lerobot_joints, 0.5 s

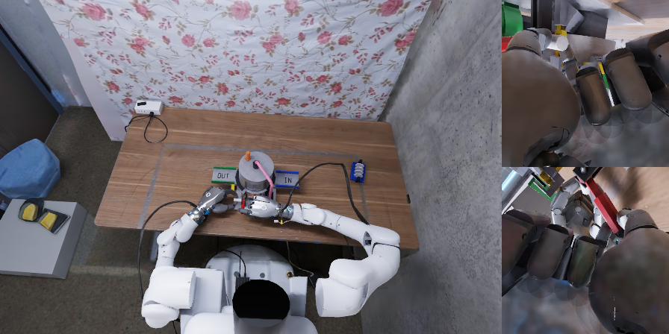R joints -9 -54 -92 -97 -70 10 -48, 384 58 72, 35 63 -70, -15 -70 -70, 12, tips -54 -153 226, -53 -173 228, -21 -142 134, -1 -145 130, 17 -145 120. L joints 68 15 -5 -81 52 -53 8, 444 87 59, 24 -68 -69, 93 -4 36, 11, tips -72 156 213, -72 178 214, -35 150 115, -15 151 116, 7 157 113. Camera -93 26 1264, 51 0 -86, 5 -100 2
{"right_j1.pos": -8.8, "right_j2.pos": -54.4, "right_j3.pos": -92.1, "right_j4.pos": -97.4, "right_j5.pos": -69.8, "right_j6.pos": 10.1, "right_j7.pos": -48.2, "right_grip.pos": 13, "right_thumb_x.pos": -53.7, "right_thumb_y.pos": -152.5, "right_thumb_z.pos": 226.0, "right_index_x.pos": -53.4, "right_index_y.pos": -172.7, "right_index_z.pos": 227.8, "right_middle_x.pos": -20.6, "right_middle_y.pos": -141.8, "right_middle_z.pos": 133.6, "right_ring_x.pos": -0.8, "right_ring_y.pos": -144.8, "right_ring_z.pos": 130.1, "right_little_x.pos": 17.3, "right_little_y.pos": -145.5, "right_little_z.pos": 119.6, "left_j1.pos": 68.0, "left_j2.pos": 14.6, "left_j3.pos": -4.6, "left_j4.pos": -81.0, "left_j5.pos": 52.1, "left_j6.pos": -53.4, "left_j7.pos": 7.5, "left_grip.pos": 12, "left_thumb_x.pos": -71.9, "left_thumb_y.pos": 156.3, "left_thumb_z.pos": 212.8, "left_index_x.pos": -72.5, "left_index_y.pos": 177.7, "left_index_z.pos": 213.9, "left_middle_x.pos": -35.4, "left_middle_y.pos": 149.6, "left_middle_z.pos": 114.9, "left_ring_x.pos": -15.4, "left_ring_y.pos": 151.2, "left_ring_z.pos": 115.5, "left_little_x.pos": 7.4, "left_little_y.pos": 157.2, "left_little_z.pos": 113.1}

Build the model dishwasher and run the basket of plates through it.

{"right_j1.pos": -8.8, "right_j2.pos": -54.2, "right_j3.pos": -92.1, "right_j4.pos": -97.2, "right_j5.pos": -69.6, "right_j6.pos": 10.3, "right_j7.pos": -48.2, "right_grip.pos": 30, "right_thumb_x.pos": -57.4, "right_thumb_y.pos": -146.5, "right_thumb_z.pos": 228.1, "right_index_x.pos": -55.3, "right_index_y.pos": -178.5, "right_index_z.pos": 229.6, "right_middle_x.pos": -20.6, "right_middle_y.pos": -141.8, "right_middle_z.pos": 133.6, "right_ring_x.pos": -0.9, "right_ring_y.pos": -144.9, "right_ring_z.pos": 130.0, "right_little_x.pos": 17.3, "right_little_y.pos": -145.5, "right_little_z.pos": 119.5, "left_j1.pos": 68.1, "left_j2.pos": 14.2, "left_j3.pos": -4.4, "left_j4.pos": -81.2, "left_j5.pos": 52.7, "left_j6.pos": -53.1, "left_j7.pos": 7.9, "left_grip.pos": 28, "left_thumb_x.pos": -75.6, "left_thumb_y.pos": 150.3, "left_thumb_z.pos": 214.8, "left_index_x.pos": -74.5, "left_index_y.pos": 182.7, "left_index_z.pos": 215.1, "left_middle_x.pos": -35.4, "left_middle_y.pos": 149.6, "left_middle_z.pos": 114.9, "left_ring_x.pos": -15.4, "left_ring_y.pos": 151.2, "left_ring_z.pos": 115.5, "left_little_x.pos": 7.4, "left_little_y.pos": 157.2, "left_little_z.pos": 113.0}
